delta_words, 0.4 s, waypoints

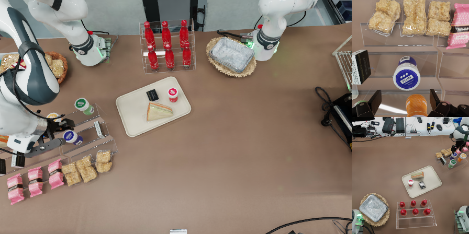R -508 732 240, -9 98 18, -91 -1 -42, 80. Camera 949, -4 92 38, 100 4 0

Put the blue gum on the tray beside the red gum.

R right 1 down 52 near 5 ccw 1 close 1
